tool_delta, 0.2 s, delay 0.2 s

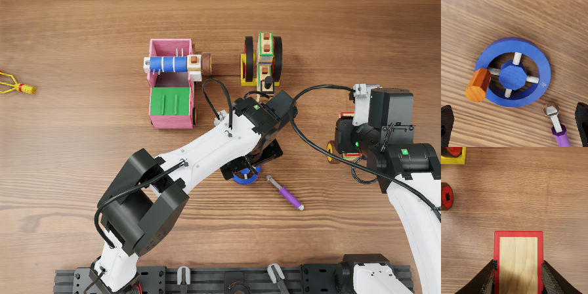R 267 733 292, -1 82 57, 100 0 2, 31. L 56 834 243, 1 100 0, 91 -1 41, 91. Camera 905, -1 95 32, 100 1 0

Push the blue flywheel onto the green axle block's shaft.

R500500500500500500469 L503500517500500500501
